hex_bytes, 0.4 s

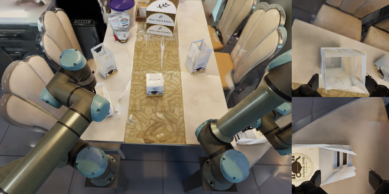R 634 1037 400, 0 100 0, -99 0 -12, 88. L -267 701 479, -7 96 26, -23 -27 93, 87. Camera 942, -1 85 53, 100 2 0

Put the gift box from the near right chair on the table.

808804827800801808000800800800800800800010
